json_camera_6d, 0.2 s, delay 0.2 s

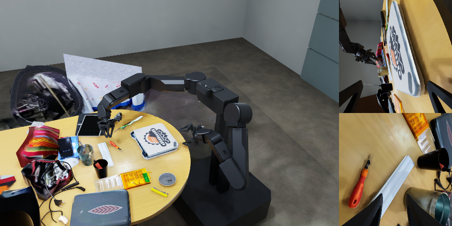R -363 135 1871, 19 98 -11, -34 -4 -94, 35. L 78 143 1912, -91 5 42, 26 84 47, 98. Base. Camera 1272, 0 -83 -56
{"right": {"position": [-0.363, 0.135, 1.871], "rotation": [0.922, -0.218, -0.320, -0.337, -0.045, -0.940], "gripper": 0.035}, "left": {"position": [0.078, 0.143, 1.912], "rotation": [0.329, -0.535, 0.778, 0.265, 0.843, 0.468], "gripper": 0.098}, "base": [0.000, 0.000, 0.000]}

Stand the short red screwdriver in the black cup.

{"right": {"position": [-0.366, 0.137, 1.901], "rotation": [0.831, -0.268, -0.488, -0.489, 0.065, -0.870], "gripper": 0.036}, "left": {"position": [0.078, 0.143, 1.912], "rotation": [0.329, -0.535, 0.778, 0.265, 0.843, 0.468], "gripper": 0.100}, "base": [0.000, 0.000, 0.000]}
